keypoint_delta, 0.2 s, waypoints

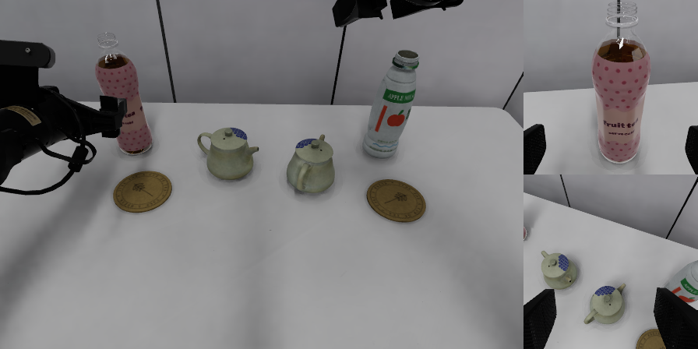R 122 127 404, -30 66 68, 92 2 39, 70. L -254 286 455, 10 33 94, 99 1 -10, 99. Camera 442, 1 68 73, 100 -2 0

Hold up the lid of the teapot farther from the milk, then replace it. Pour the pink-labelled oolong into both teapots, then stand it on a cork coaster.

R475517524493496496490496503 L505517510502491501503491503
